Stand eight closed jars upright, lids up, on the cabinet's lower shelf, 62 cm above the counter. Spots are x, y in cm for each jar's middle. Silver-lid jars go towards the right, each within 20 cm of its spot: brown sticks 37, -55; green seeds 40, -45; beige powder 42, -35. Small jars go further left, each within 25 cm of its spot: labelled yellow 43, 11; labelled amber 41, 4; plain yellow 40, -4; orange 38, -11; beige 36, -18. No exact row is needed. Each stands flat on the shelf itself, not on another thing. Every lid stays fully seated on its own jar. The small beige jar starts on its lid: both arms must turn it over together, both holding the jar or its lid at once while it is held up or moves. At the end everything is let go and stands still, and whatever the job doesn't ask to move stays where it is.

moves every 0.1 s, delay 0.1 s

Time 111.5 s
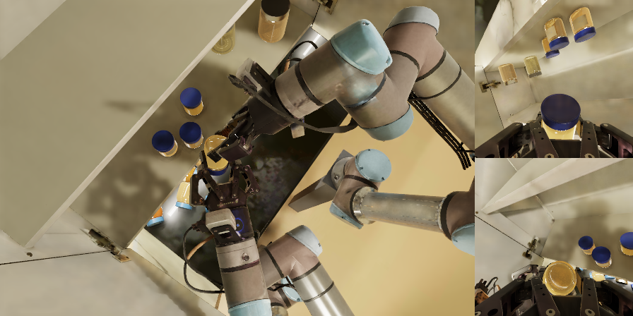C576 R489642291431568474519552583052 L489645292478494597408470477053

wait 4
R501501499496501507490 L500501500497502507490
R502501500493503514490 L500501500494503515490
R503501500491504521490 L500501500491504521490
R503500500490505525490 L501500501490505526490
R504500501490505526490 L501500501490505526490
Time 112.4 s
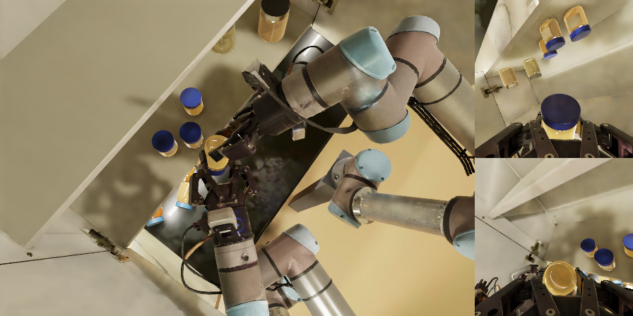C576 R489642291421555472513559579052 L489645292481497598413455482053

R504501500490504526490 L501500501490505526490
R504501500490504524490 L501501501491505524490
R504501500491503523490 L501501500491505523490
R504501500492503521490 L501501500492505521490
R503501500492503520490 L501501500492504520490
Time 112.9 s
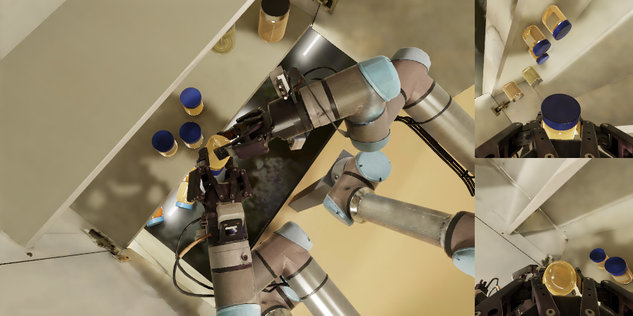C576 R490642292410533472502568573052 L489645292485502599425435490053

R503501500493503518490 L501501500493504518490
R503502500493503517490 L500501501493503517490
R503502500494503516490 L500501501493503516490
R503502500494503516490 L500501501493503516490
R502502500494502516490 L500501500494503516490
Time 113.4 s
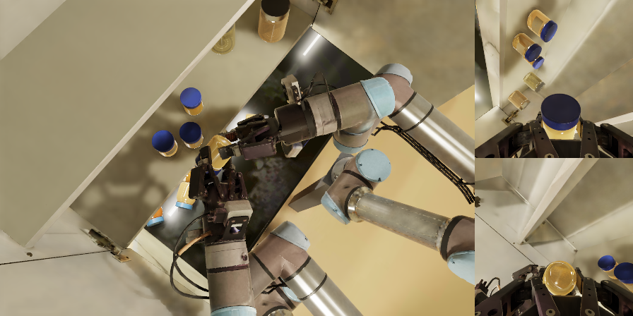C576 R491643292404512474490573568052 L489646292488507599439421498053

R502502500494502516490 L500500500494503516490
R502502499494502516490 L500500500494503516490
R502502499494502516490 L500500500494503516490
R502502500494503516490 L500500500493503516490
R502502499494503516490 L500500500493503516490
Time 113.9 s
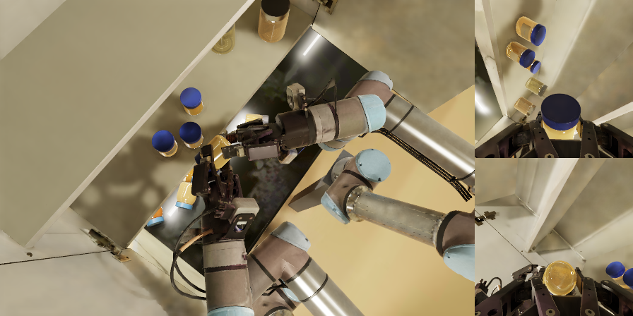C576 R491643292403494476480575563052 L489646292489512599453412506053

R502502499493503517490 L500500500493503517490
R502502499493503518490 L500500500493504518490
R502502499492503519490 L500500500493504519490
R502502499492503520490 L500500500492504520490
R502503499492503522490 L500500500492504522490
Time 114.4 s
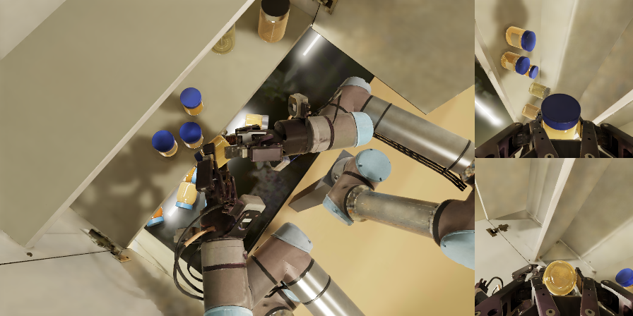C576 R492644292405477480469574559052 L489646292490517598469406513053

R502503499491503523490 L500500500491504523490
R502503499491504524490 L500500500491505524490
R502504499490504525490 L500500500490505525490
R502504499490504525490 L500500500490505525490
R502504499490504525490 L500500500490505525490
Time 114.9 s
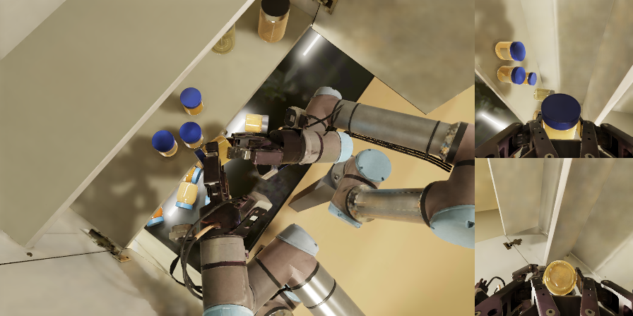C576 R492644292413453488454570554052 L489646292490524597493403523053

R502503499492503522490 L500500500492504522490
R501503499492503521490 L500500500492504521490
R501503498493503520490 L500500500493504520490
R501503498492503520490 L500500500492504520490
R501503498494502516490 L500499500494503516490
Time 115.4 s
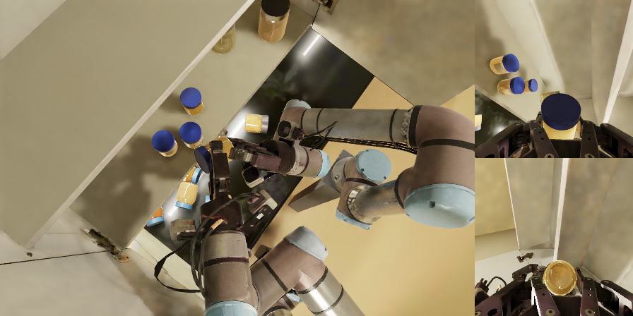C576 R492645292426433496441563550052 L489646292488530595516406531053

R500503498494502516490 L500499500494503516490
R500503498494503516490 L500499500494503516490
R500503498494503517490 L499499499493503518490
R500502498495503514490 L499499499495502515490
R500503498494503515490 L499499499494503516490
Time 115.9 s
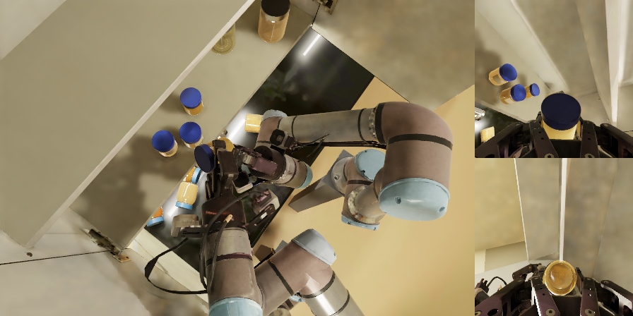C576 R492646292438422503432556548052 L489646292486534593533413537053

R499503498494503516490 L499499500494503516490
R499503498493503518490 L499499500493503518490
R500502499495502515490 L499499500495502515490
R500502499496501511490 L500499500496502511490
R500501499498501506490 L500499500498501506490
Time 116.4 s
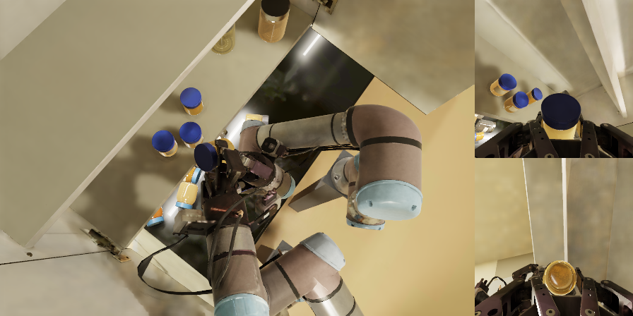C576 R492646292451413510426547547052 L489646292482537591547422541053

R500501499499500503490 L500499500499501503490
hold
hold
hold
hold
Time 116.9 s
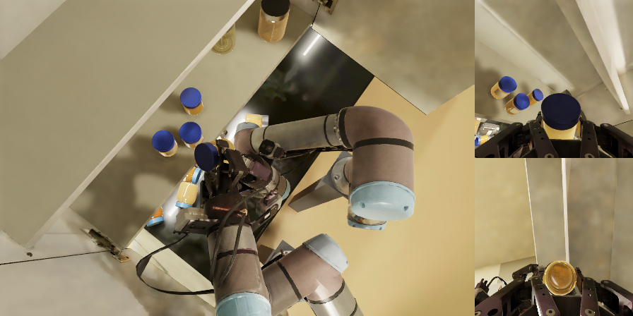C576 R492647292453412511425546547052 L489646292482538591549423541053

hold
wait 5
R499500499500500501536
R499500499500500501536
R499500499500500501536
R499500499501500500536
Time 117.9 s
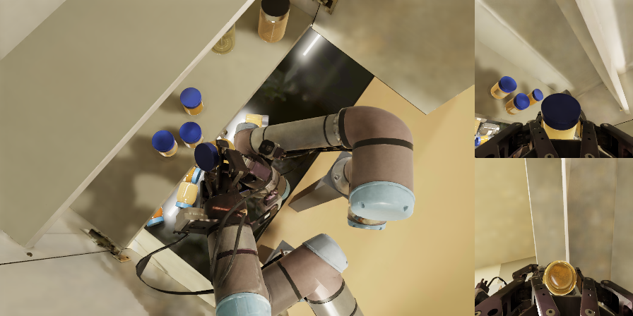C576 R492647292454412511424546547052 L489646292482538591549423541053

R499500499501500500535 L497496499
R499500500501500500520 L495494497
R499500500500500500505 L494492496
L493491496
L493491496
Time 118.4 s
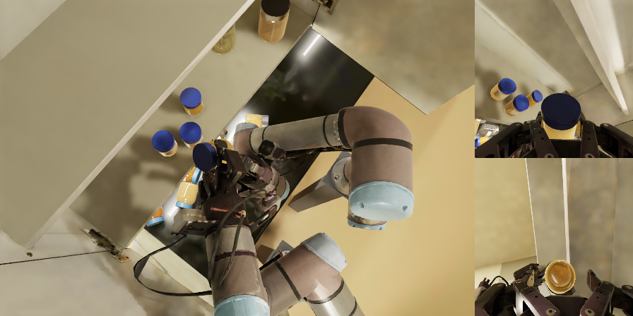C576 R492647291454412510424545547087 L488645292482537591549423541053

L494492496
L494492496
L495493497
L495494497
L495495497
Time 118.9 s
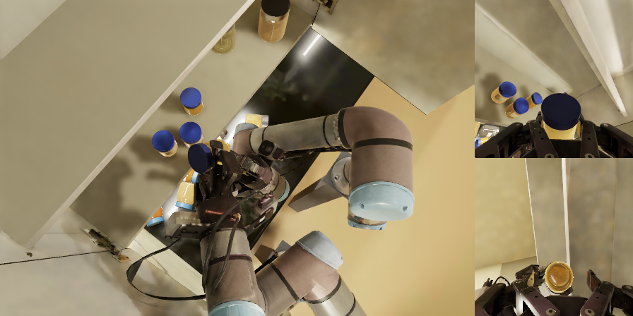C576 R492647291454412511424545546087 L486642291482537591549423541053

L496495498
L496496498
L497496498
L497497498
L497497498
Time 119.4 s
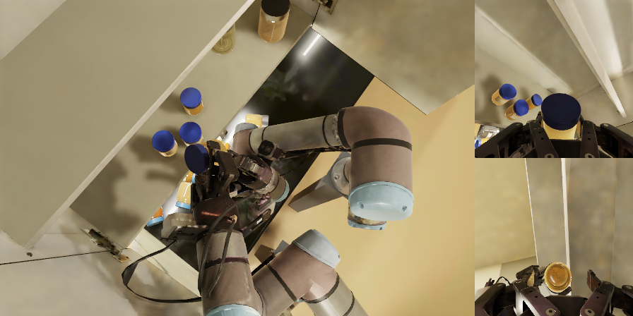C576 R492647291454412511424546546087 L485640290482537591549423541053

L497497498
L497497499
L498497499
L498497499
L498497499
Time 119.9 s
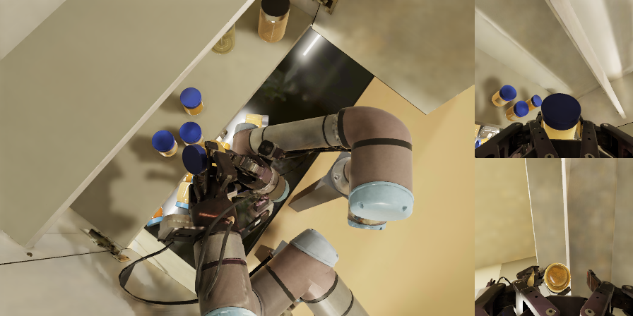C576 R492647291454412511424545547087 L484639289482537591549423541053

L498497499
L498498499
L497498498
L498498499
L498499499
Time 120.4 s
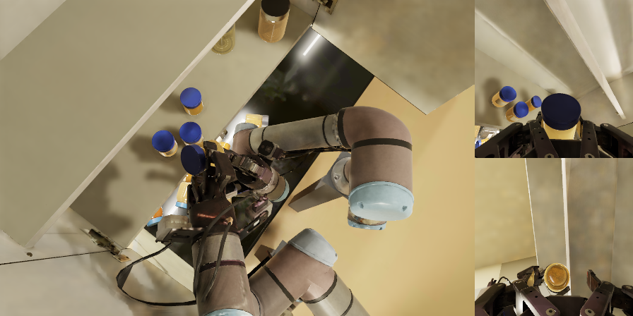C576 R492647291454412511424545547087 L484638289482537591549423541053

hold
hold
hold
L496504501499499502490
L486514502497498507490
L470529503494497514490
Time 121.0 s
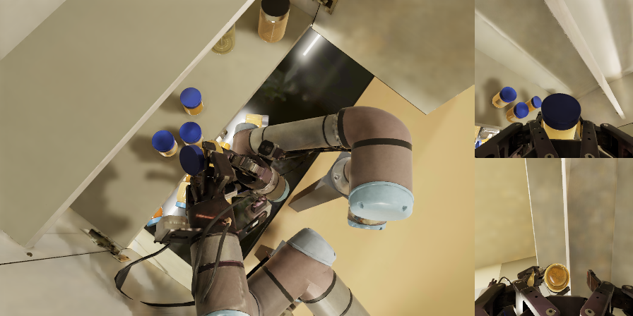C576 R492647291454412511424546547087 L482639289481538591550425542053

L453548504489496523490
L437565502484495530490
L426580498480495536490
L420589492475495539490
L421593485472496540490
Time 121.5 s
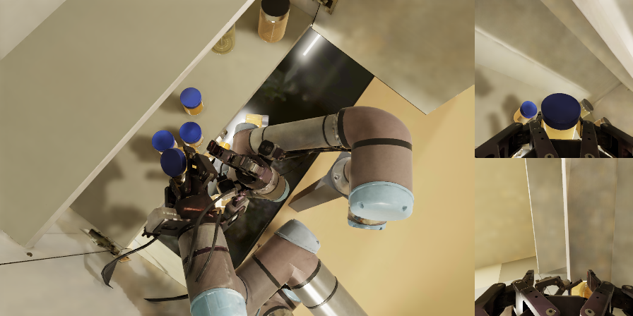C576 R492647291454412511424545547087 L464658289464544582568451555053

L426592479471496538490
L435585475471497534490
L447573475474498529490
L461555479480498521490
L475537485486499514490
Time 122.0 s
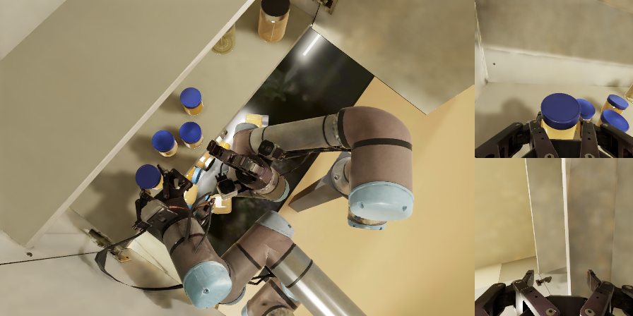C576 R492647291454412511424545547087 L446680283447549569575490565053

L486522491492499508490
L493512495496500504490
L497506497
L498503498
L499502499
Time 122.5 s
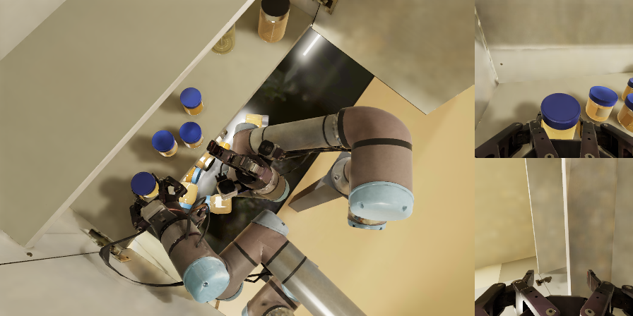C576 R492647291454412511424545547087 L443685281443550566576500566053

hold
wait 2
L500507500
L501513500
L501517500
L501515500
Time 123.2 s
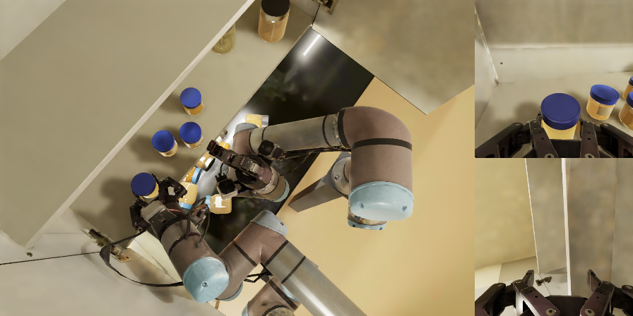C576 R492647291454412511424545547087 L443688281443550566576500565053

L500513500
L500509500
L500506500
L500504500500499500516
L500503500500499500516
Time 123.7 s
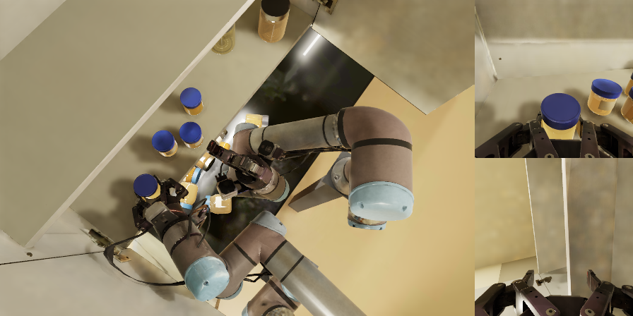C576 R492647291454412511424545547087 L443690281443550566576500565053

L500502500500499500516
L500501500500500500516
L503496496500500500536
L506492493500500500524
L509488490500500500520
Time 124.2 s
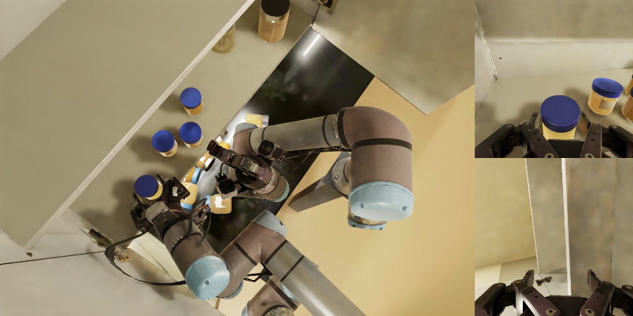C576 R492647291454412511424545547087 L443691281443550565575500566069

L511485488500500500520
L512483486500500500514
L512483486
L512483485
L512483485
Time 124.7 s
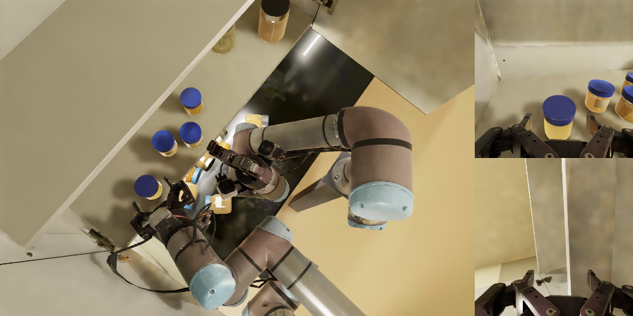C576 R492647291454412511424545547087 L446686277443550565575500566088

L510486488
L508490492
L505493495
L503496497
L502497499
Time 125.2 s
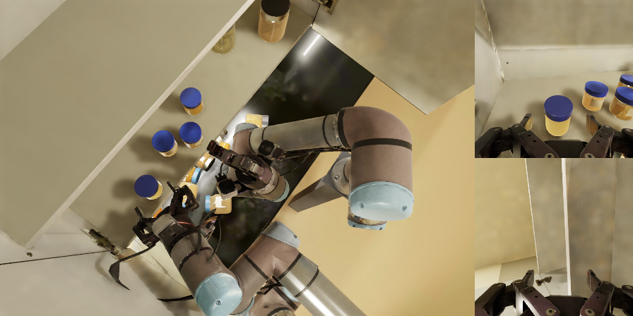C576 R492647291454412511424545547087 L449683274443550565575500566088

L501498499
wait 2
R497504501501502496500
R489516504502506486500
R479538507504512471500
R472566510507517455500
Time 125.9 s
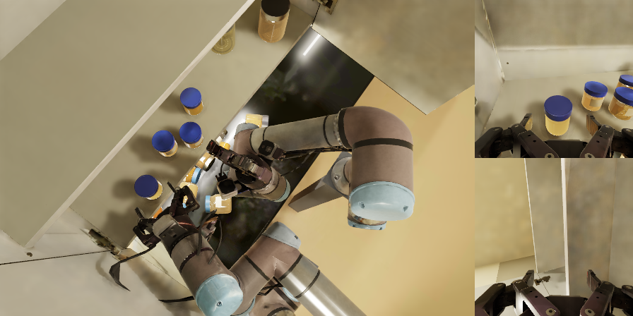C576 R491649292449415511428550549087 L449683274443550565575500566088

R472597512510520442500
R480624513513521433500
R488605510511516446500
R501614508513513447500
R511610506512510452500
